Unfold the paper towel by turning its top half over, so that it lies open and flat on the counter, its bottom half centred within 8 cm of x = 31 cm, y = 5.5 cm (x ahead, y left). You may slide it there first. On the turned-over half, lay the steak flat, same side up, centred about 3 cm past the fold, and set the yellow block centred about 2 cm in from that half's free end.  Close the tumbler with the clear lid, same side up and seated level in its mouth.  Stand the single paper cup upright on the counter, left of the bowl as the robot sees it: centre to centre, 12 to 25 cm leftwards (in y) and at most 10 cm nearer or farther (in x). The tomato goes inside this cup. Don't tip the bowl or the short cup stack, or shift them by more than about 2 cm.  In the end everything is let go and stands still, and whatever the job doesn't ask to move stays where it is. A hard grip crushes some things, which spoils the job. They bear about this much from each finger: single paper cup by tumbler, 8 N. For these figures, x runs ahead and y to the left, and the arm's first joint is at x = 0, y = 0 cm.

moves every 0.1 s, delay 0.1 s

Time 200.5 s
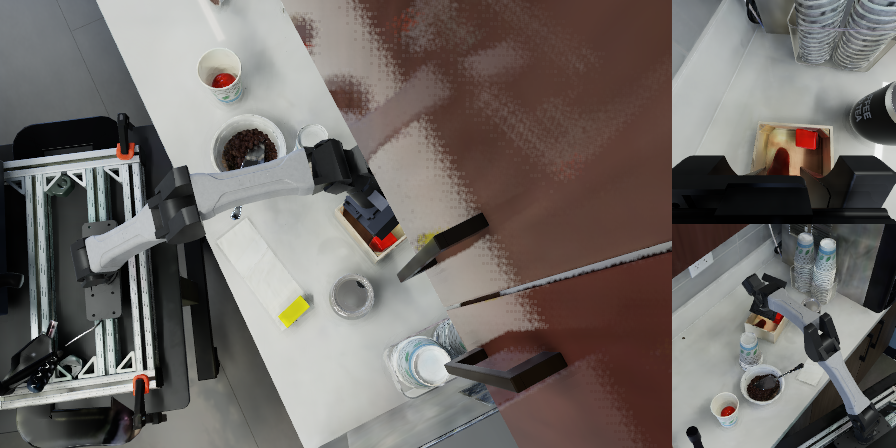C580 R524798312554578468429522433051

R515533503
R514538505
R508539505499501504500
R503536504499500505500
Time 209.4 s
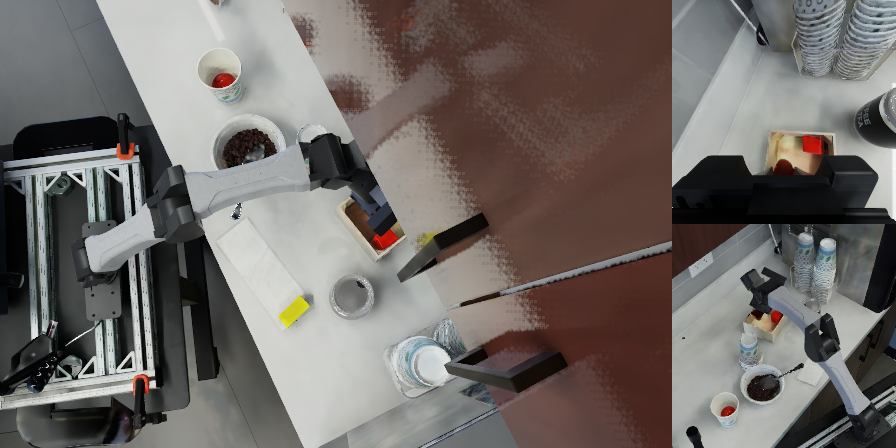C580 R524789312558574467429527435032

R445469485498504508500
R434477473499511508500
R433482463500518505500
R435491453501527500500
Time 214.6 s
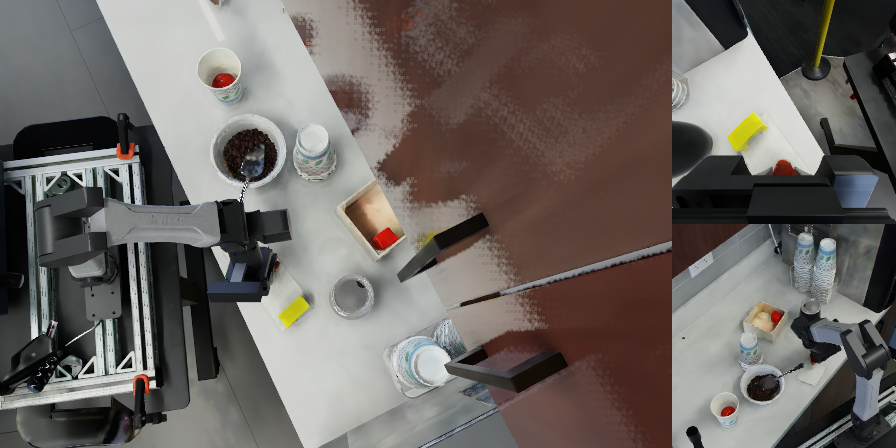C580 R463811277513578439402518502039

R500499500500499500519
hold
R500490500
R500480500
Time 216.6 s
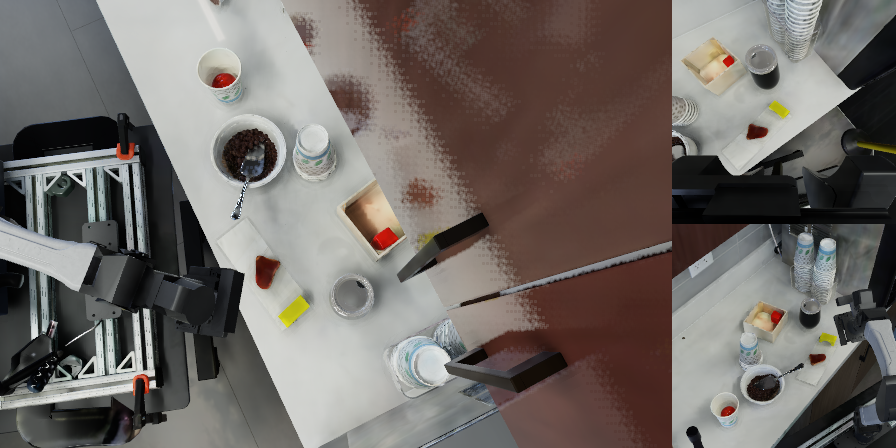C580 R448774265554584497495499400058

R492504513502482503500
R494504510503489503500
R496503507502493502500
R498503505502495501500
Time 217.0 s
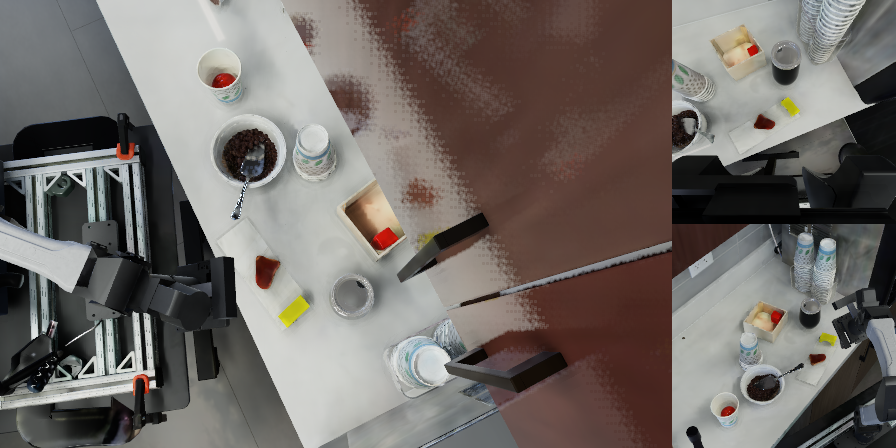C580 R446775267552586505509500400058

R499501503502497500500
R500501502
hold
hold
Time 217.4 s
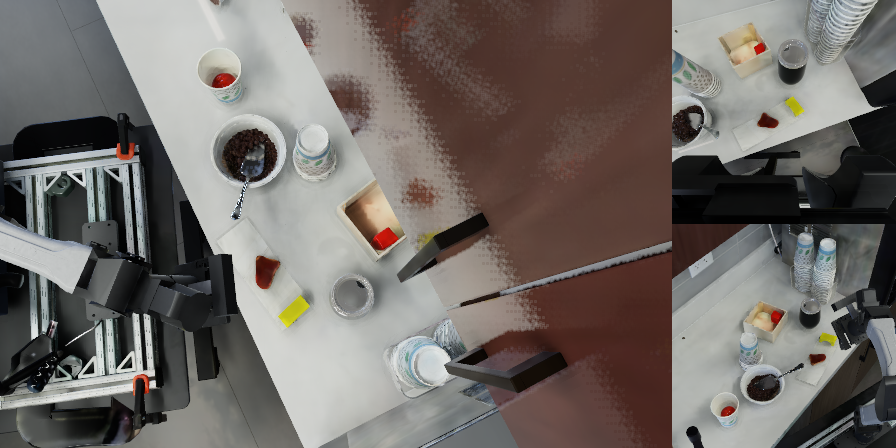C580 R446775268552585508512501401058

hold
hold
hold
hold
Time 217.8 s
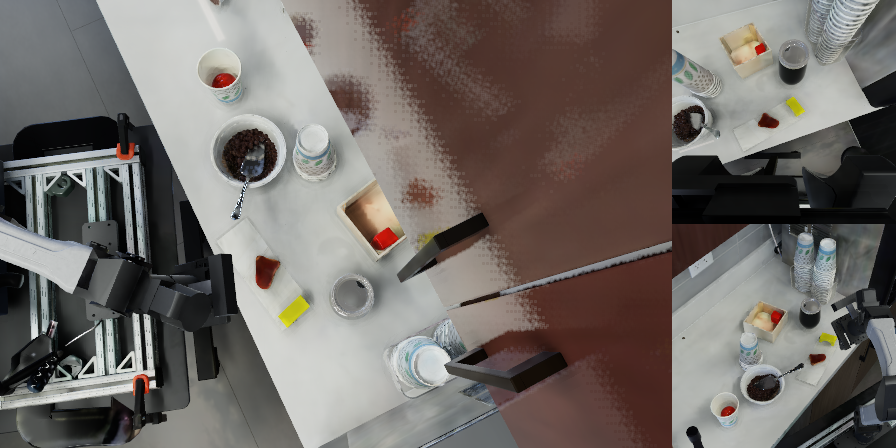C580 R446775268552585508512502401058

hold
hold
hold
hold
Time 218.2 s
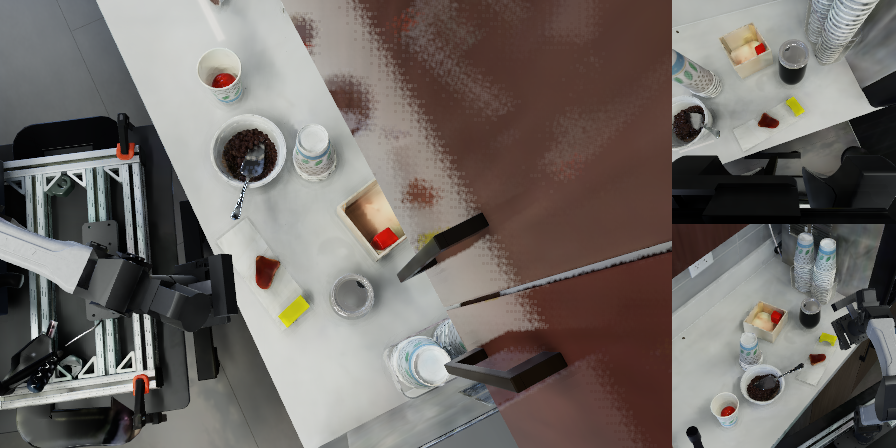C580 R446775268552585508512502401058

hold
hold
hold
hold
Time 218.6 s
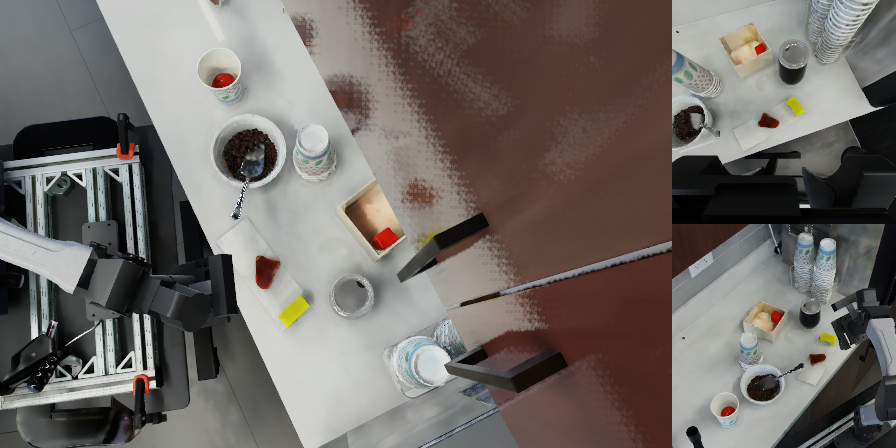C580 R446775268552585508512502401058

done
